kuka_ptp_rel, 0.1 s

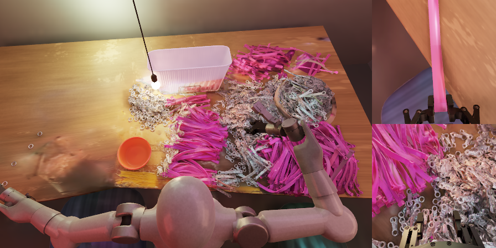R joints 127 81 -123 -99 60 48 47, 460 -312 232, 39 41 -82, 73 -68 0, 42. L joints 19 68 -42 -35 -46 61 3, 42 899 36, -10 49 -87, 88 -37 -31, 18. Camera 55 3 1198, 39 2 -92, 3 -100 -1

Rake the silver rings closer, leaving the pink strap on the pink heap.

R: GRIP(42.6)
L: PTP_REL {A1 0.68, A2 -0.50, A3 -0.33, A4 -1.45, A5 0.03, A6 -0.22, A7 -0.14}
L: GRIP(0.0)
